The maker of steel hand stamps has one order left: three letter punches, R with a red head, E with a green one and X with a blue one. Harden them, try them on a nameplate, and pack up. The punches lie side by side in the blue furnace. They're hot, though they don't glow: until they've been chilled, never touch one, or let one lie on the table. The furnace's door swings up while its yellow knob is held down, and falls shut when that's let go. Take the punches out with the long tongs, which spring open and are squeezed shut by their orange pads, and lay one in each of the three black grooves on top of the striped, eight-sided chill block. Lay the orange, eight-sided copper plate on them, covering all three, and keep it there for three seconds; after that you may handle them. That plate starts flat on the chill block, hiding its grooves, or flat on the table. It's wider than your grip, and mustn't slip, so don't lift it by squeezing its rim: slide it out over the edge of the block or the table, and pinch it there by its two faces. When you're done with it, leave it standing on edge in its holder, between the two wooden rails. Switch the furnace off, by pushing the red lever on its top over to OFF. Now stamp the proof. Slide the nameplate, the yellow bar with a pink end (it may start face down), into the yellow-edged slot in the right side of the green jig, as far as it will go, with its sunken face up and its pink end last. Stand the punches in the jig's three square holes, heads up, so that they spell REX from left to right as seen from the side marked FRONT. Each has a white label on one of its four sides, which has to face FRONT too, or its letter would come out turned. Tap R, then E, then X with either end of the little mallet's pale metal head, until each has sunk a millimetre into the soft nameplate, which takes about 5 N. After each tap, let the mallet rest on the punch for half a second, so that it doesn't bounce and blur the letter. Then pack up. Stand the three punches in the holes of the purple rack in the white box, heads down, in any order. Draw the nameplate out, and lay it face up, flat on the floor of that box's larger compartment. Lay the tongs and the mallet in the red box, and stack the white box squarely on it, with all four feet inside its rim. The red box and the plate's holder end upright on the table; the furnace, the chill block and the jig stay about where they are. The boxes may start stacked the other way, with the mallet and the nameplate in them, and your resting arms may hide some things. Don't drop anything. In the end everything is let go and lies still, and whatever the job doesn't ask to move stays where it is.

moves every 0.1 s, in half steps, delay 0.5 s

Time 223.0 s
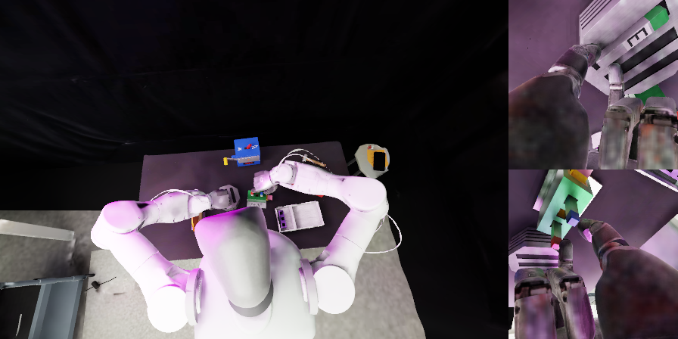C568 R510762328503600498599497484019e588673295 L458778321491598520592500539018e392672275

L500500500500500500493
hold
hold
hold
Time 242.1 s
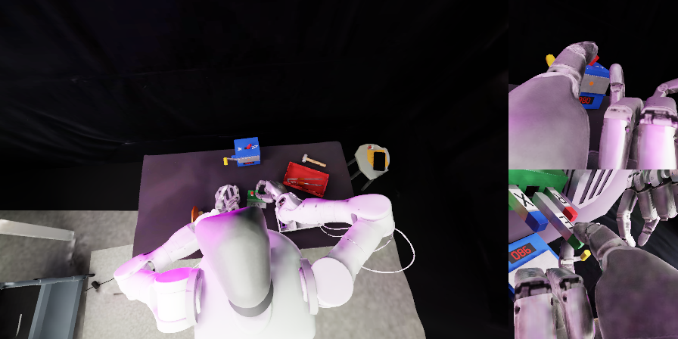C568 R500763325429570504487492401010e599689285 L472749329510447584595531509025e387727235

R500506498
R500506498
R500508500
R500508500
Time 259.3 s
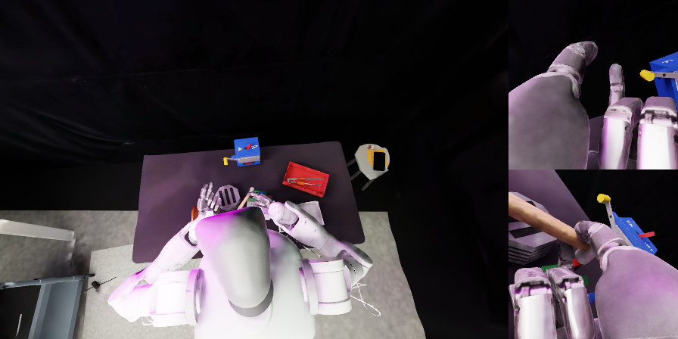C568 R490756323411498546504400505013e593735248 L446745331512441580540577550025e387727218

R500506500e509488514
R501506502
R500506500
R500506500
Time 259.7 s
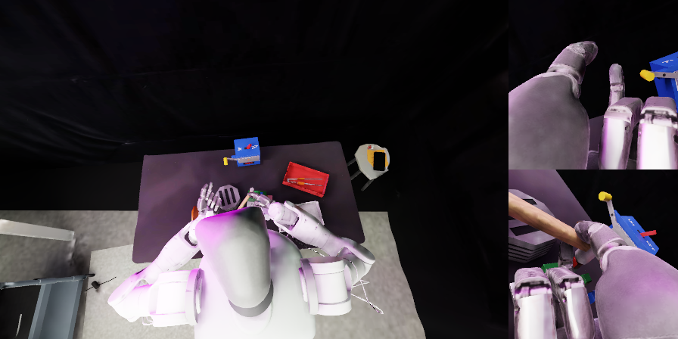C568 R490757323411499547504400505013e594733251 L446745331512441580540577550025e387727218

R500508500
R500508498
R500506498e506492510
R500504498e506492510
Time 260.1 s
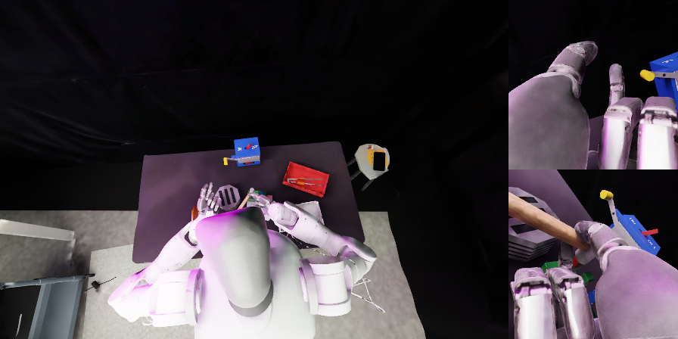C568 R490759323411499547504400505013e595732252 L446745331512441580540577550025e387727218

R500504498
R500506498
R500506498
R501504496
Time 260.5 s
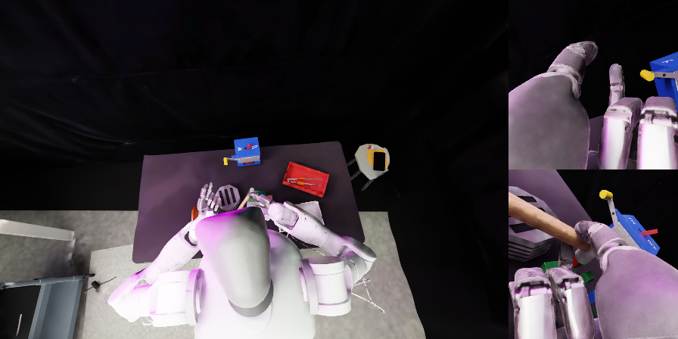C568 R490759324412498547505400504013e595732252 L446745331512441580540577550025e387727218

R501504496
R500504498
R500504498
R500504498
R500504498
R500504498
R500488498
R500472498
R508478500
R516494500
R517500498
R515500499
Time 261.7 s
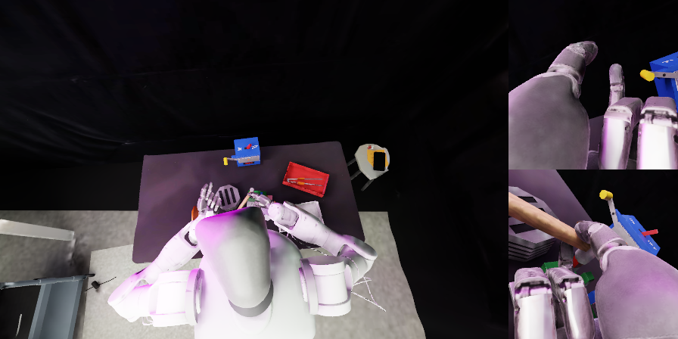C568 R490759323411498547504400504013e596731253 L446745331512441580540577550025e387728218

R513500499
R511500498e513484505
R511500498e513482507
R510498500
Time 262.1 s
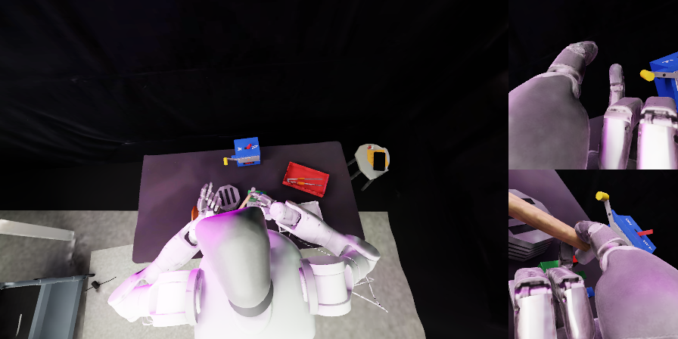C568 R492756323412499547504400505013e598729253 L446745331512441580540577550025e387728218

R508498500
R504498501
R500500500
R500504500
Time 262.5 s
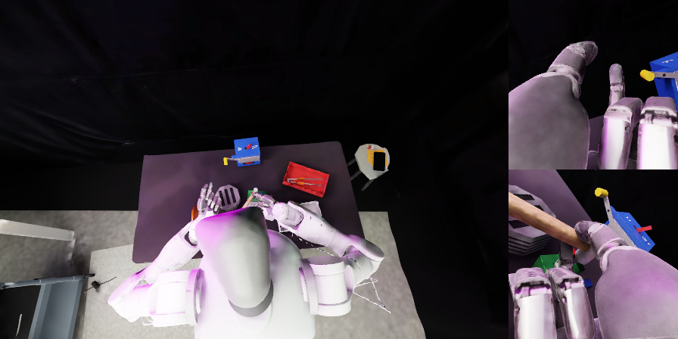C568 R495756323412499547504400505013e600727253 L446745331512441580540577550025e387728218

R500506500
R500506500
R500504502
R500502502
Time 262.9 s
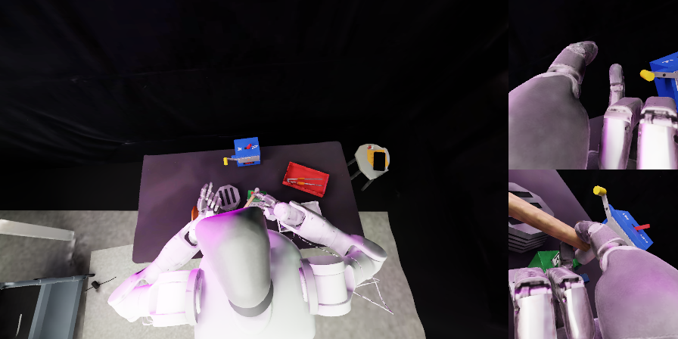C568 R496756323412499547504400505013e602725253 L446745331512441580540577550025e387728218

R498502500
R498504500e502494509
R500506500e504492509
R501506502
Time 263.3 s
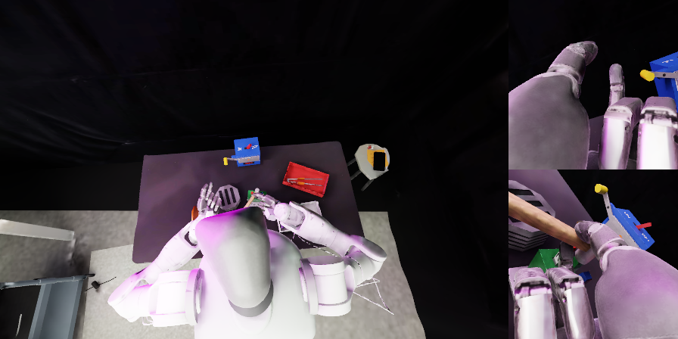C568 R497758323412499547504400505013e601726253 L446745331512441580540577550025e387728218

R500508500
R500506500
R500504498
R500504498
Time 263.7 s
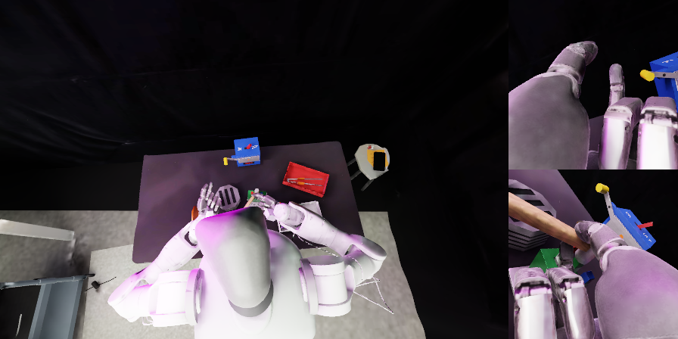C568 R496759323411498546504400505013e601725253 L446745331512441580540577550025e387728218

R502504499
R502504499
R502504499
R500504498
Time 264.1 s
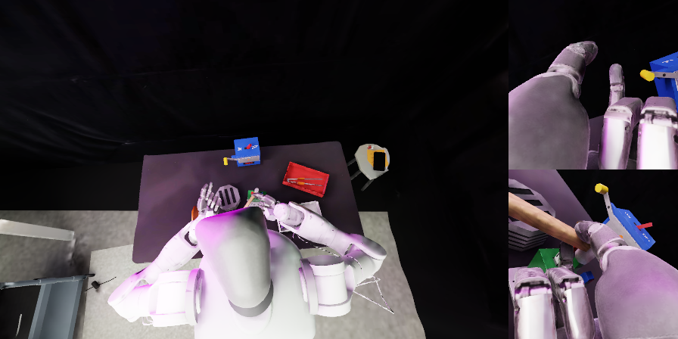C568 R496759323411498546505400504013e602725254 L446745331512441580540577550025e387728218

R500504498
R502504499
R502504499
R500504498
R500504498
R500504498
R502490499
R502474499
R508478500
R515494499
R515500497
R515498499
R513498499
R511500498
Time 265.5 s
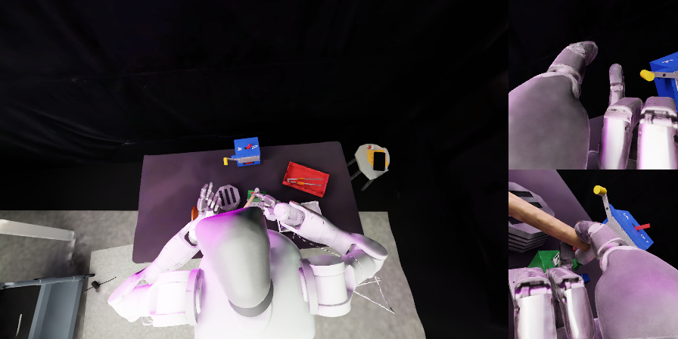C568 R497756323412499547504400505013e602724254 L446745331512441580540577550025e387728218

R510500500
R508498500
R509498498
R504500499e507488506
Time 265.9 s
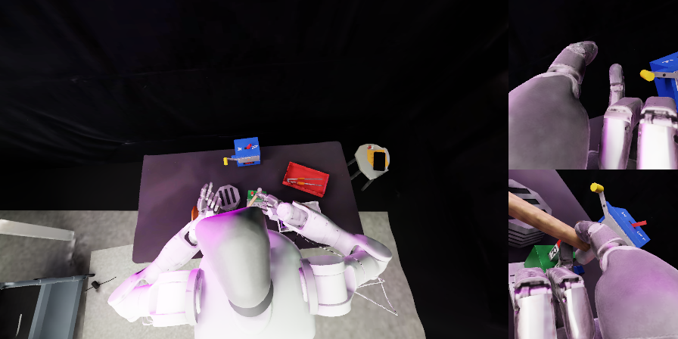C568 R500756323412499547504400505013e605722253 L446745331512441580540577550025e387728218

R502502500e504492509
R501504502
R500506500
R498504500
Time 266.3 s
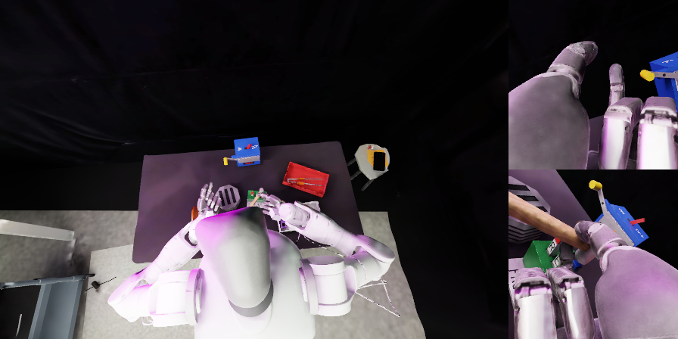C568 R502756322412499547504400505013e606720252 L446745331512441580540577550025e387728218

R498504501
R500502502
R500502500
R500504500
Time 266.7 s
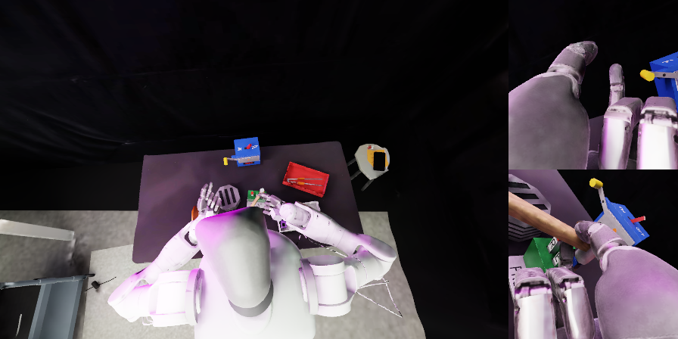C568 R503757322411499547504400505013e607719253 L446745331512441580540577550025e387728218

R500506500
R498506500
R498508500
R500506500
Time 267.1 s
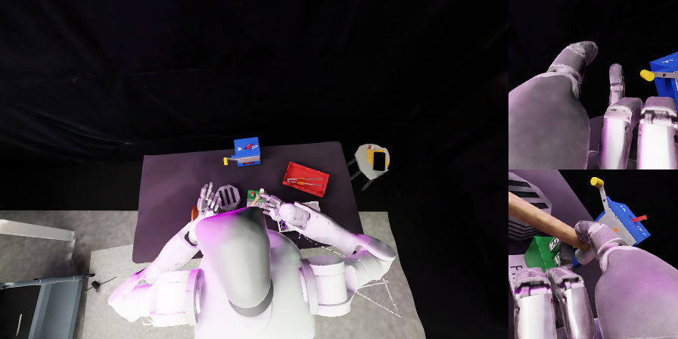C568 R502758322411499547504400505013e606719253 L446745331512441580540577550025e387728218

R500504498e503494507
R500504498e503492507
R502504499
R502504499
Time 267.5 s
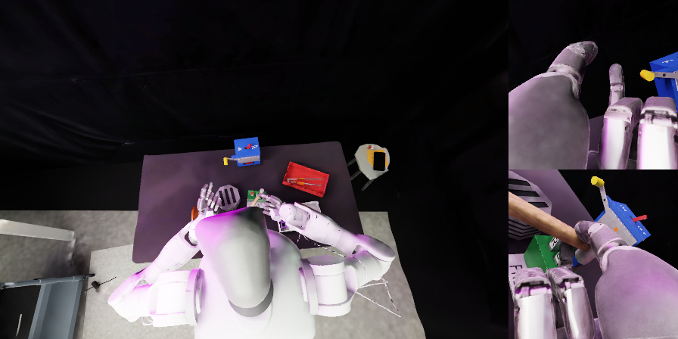C568 R502759323412498547504400504013e606720253 L446745331512441580540577550025e387728218

R500504498
R500504498
R500504498
R500504498
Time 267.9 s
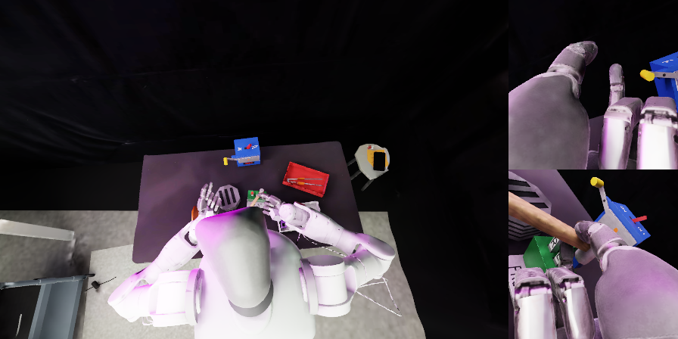C568 R502759323411498546505400504013e606719254 L446745331512441580540577550025e387728218

R502504499
R502504499
R500504498
R500504498
R500474498
R502442499
R502436500
R500448500
R500472500
R500492500
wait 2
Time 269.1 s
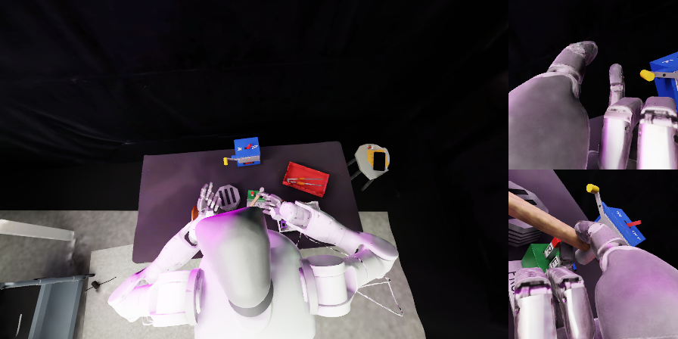C568 R502752322412499547504400505013e608717254 L446745331512441580540577550025e387728218

R500498502502500500490e500502500
R502494511507500497490e500500500
R506490520515498497490e500500502
R510486527521496497490e502498500
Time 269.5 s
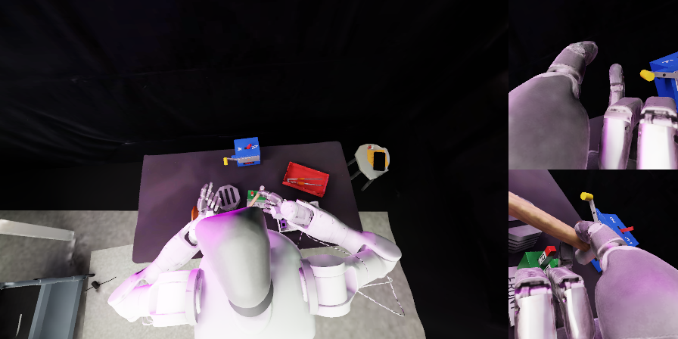C568 R502747322412499547504400505013e609715254 L446745331512441580540577550025e387728218

R511484531528494494490e501496502
R512480536533492491490e501496504
R514478536536490488490e501496504
R514478536539486484490e501494504
R514480534541482481490e501494504
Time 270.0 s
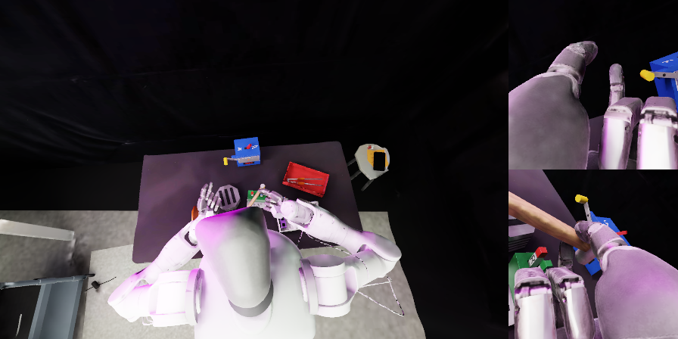C568 R503746325411496545503400497013e609715254 L446745331512441580540577550025e387728218

R517486531542482477490e503494503
R518492527541480473490e503494503
R519498523540478470490e503494505
R524504522539476466490e503492505
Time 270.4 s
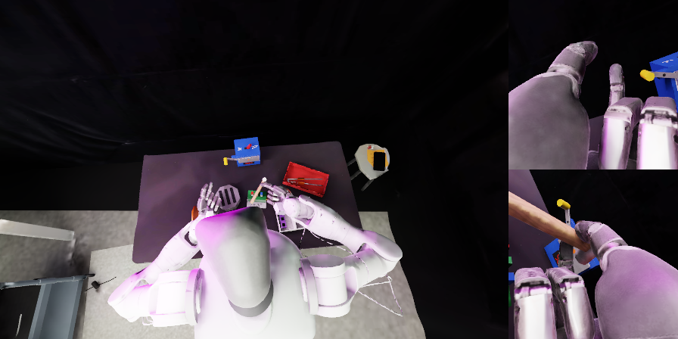C568 R506742331408493538496404472013e609714255 L446745331512441580540577550025e387728218

R528514519536476461490e503492505
R533522518532478460490e503494503
R537528519529478457490e501494504
R541530518525480457490e501494504
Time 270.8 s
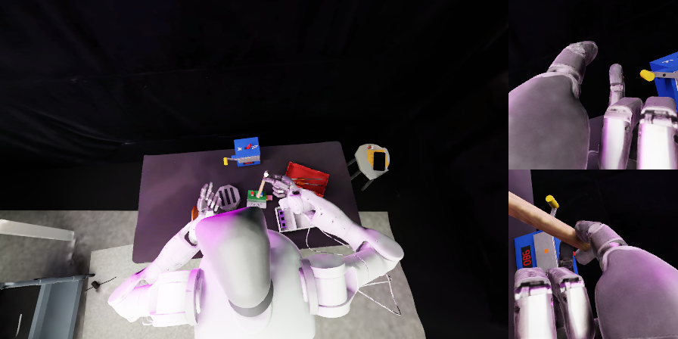C568 R509740336402501522486419443013e609713256 L446745331512441580540577550025e387728218

R545532519521482456490e501494502
R549534520518486457490e501494502
R551532520516488461490e501494502
R549530518513490464490e501494502
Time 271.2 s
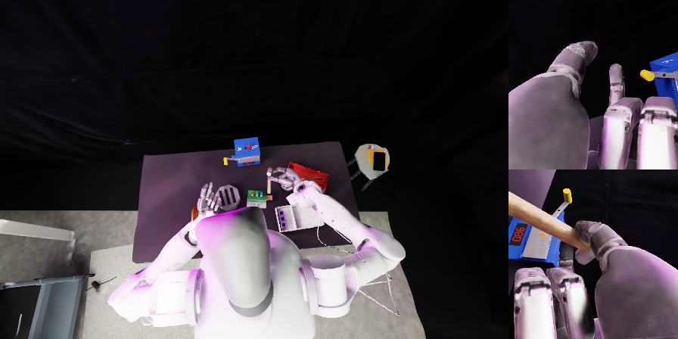C568 R515745340404525508478442421013e610711257 L446745331512441580540577550025e387728218

R546524515509492469490e501496502
R538518511506494475490e502496500
R531512509505496481490e501498502
R517508506503498488490e500498500
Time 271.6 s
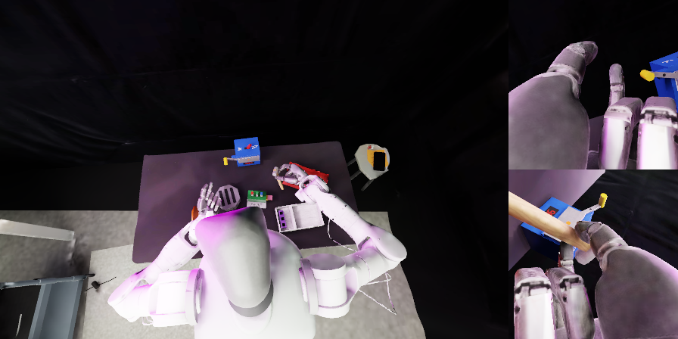C568 R525753343416554502474463411013e610710257 L446745331512441580540577550025e387728218

R507504504e500500500
hold
hold
hold
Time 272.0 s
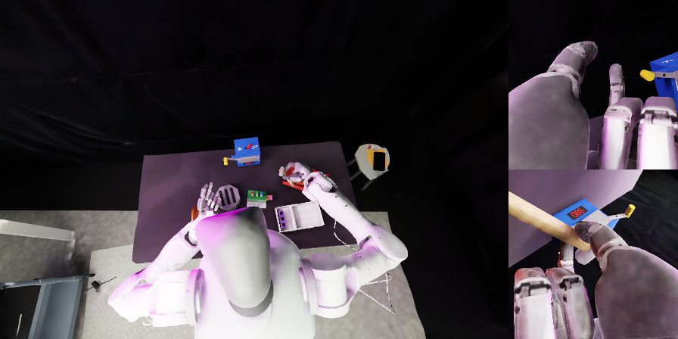C568 R534758346429571502472475407013e611709258 L446745331512441580540577550025e387728218

hold
R501502502500498498490e498502501
R505512505502496490490e495508505
R509522513505492481490e489514510
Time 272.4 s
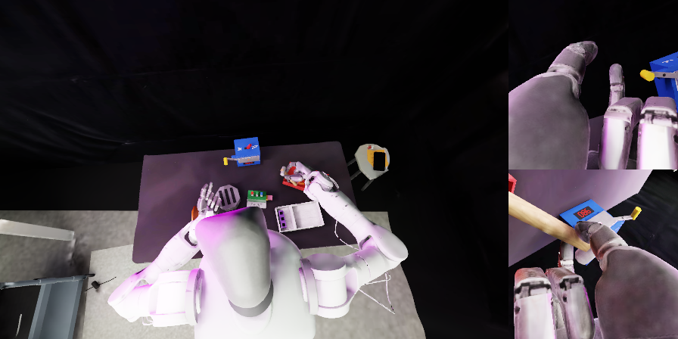C568 R536759347432573502472476407013e610709258 L446745331512441580540577550025e387728218

R516534518505488470490e482522516
R524540522505486462490e477526519
R531542526504488458490e475528521
R536542529504490458490e472526522
R538538530502492457490e472524522
R539532526502494457490e473522520
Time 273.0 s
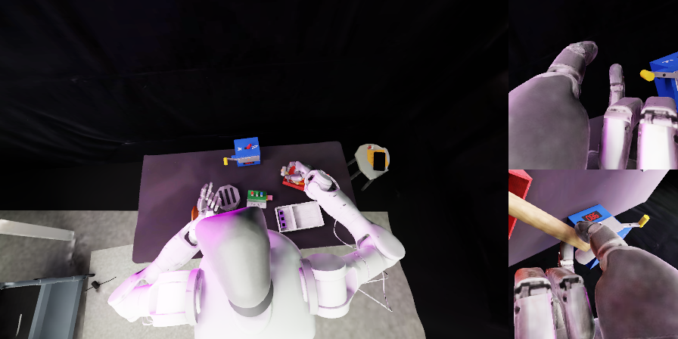C568 R538763349440580501474482405013e609711259 L446745331512441580540577550025e387728218

R536524523501496463490e475520517
R529518517500498473490e480514514
R518508510500500484490e488508507
R507504504499500494490e495504503
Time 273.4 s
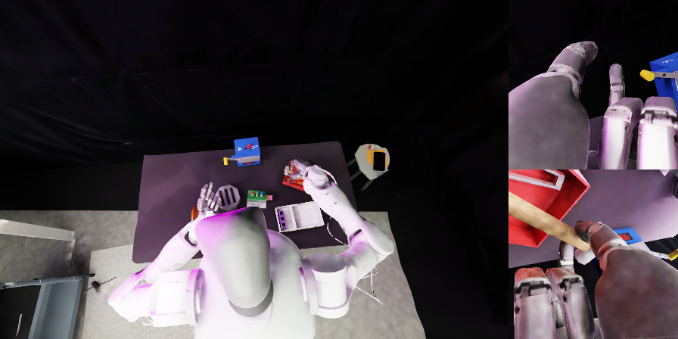C568 R546772354468595500478492403013e604717263 L446745331512441580540577550025e387728218

hold
hold
hold
hold
